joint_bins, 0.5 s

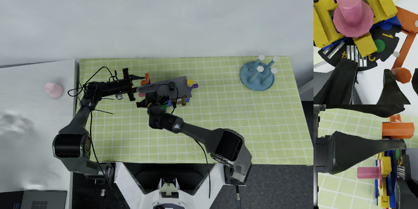R joints 62 111 -86 -48 46 75, 336 71 168, 68 15 -71, 22 -98 0, 5. L joints -1 95 -61 -78 55 -43, 385 109 206, 40 -80 -44, 89 21 41, 28. Camera -4 -1 999, 33 5 -94, 0 -100 -6

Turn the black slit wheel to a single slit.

128 128 128 128 128 128 8 147 116 131 140 146 123 71
